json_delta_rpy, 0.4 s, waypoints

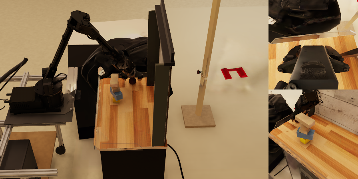R 320 143 34, 10 60 -80, 99 -16 0, 51. Camera 248 -1024 966, 5 76 -65, 100 -7 0

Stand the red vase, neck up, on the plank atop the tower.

{"arm": {"position": {"x": 2.6, "y": 5.1, "z": -14.7}, "rotation": {"roll": 0.0, "pitch": -1.3, "yaw": 0.9}, "grip": 1.00}}
